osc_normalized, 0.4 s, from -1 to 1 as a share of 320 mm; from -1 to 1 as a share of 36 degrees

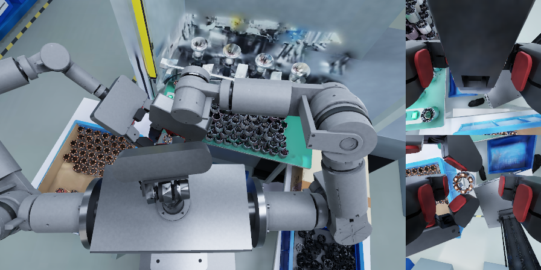R 361 52 367, 9 21 -97, -37 -90 -23, 106. L 361 48 381, -28 -67 -69, -91 41 -3, 12. Base. Head 7 48. Camera -23 -49 1216, 45 -3 -89, -1 -100 2

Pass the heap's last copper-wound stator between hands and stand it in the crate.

[0.005, -0.020, 0.056, -0.005, -0.002, -0.010, -1.00, 0.000, 0.000, 0.000, 0.000, 0.000, 0.000, 0.95, 0.000, 0.000, 0.000, 0.000, 0.000]
